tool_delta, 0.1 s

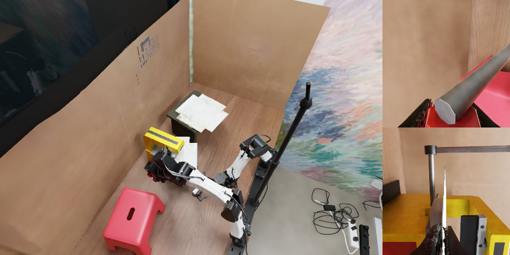R -17 1186 580, -95 -1 30, 1 -100 0, 2. L -198 1032 535, -68 64 35, 58 76 -28, 29. Camera 1367, 0 79 61, 100 0 0

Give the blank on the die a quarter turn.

R487500475501530499498 L500500500500500500499
